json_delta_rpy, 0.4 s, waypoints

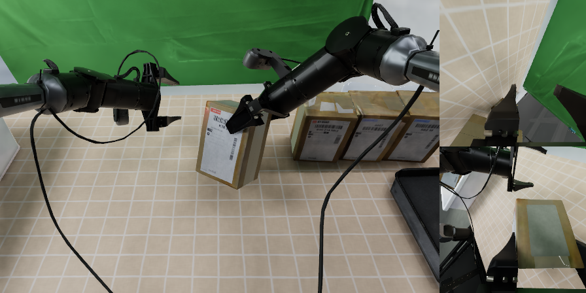R 398 -39 158, 7 68 -73, 68 -57 -47, 79. L 527 121 109, 60 -53 -60, 72 3 69, 75. Camera 14 1 519, 67 2 -75, 0 -100 -2

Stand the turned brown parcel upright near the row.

{"right": {"position": {"x": 63.4, "y": -37.0, "z": -15.2}, "rotation": {"roll": -9.5, "pitch": -27.0, "yaw": 23.9}, "grip": 0.62}, "left": {"position": {"x": -0.1, "y": 0.1, "z": 0.0}, "grip": 0.74}}
